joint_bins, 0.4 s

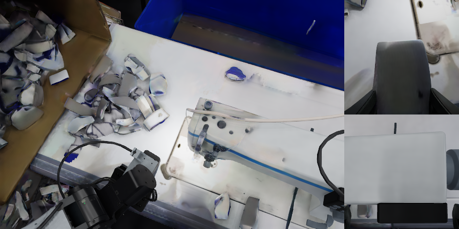R joints -13 77 98 -85 -6 -12, 273 -275 309, 47 0 -89, 1 -100 0, 98. L joints -36 38 22 -43 -17 -21, 180 161 73, 57 -5 -82, -16 -99 -5, 50. Camera 46 27 812, 40 15 -90, 36 -93 0

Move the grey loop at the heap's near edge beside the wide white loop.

128 128 128 128 128 128 255 75 177 142 139 101 68 120
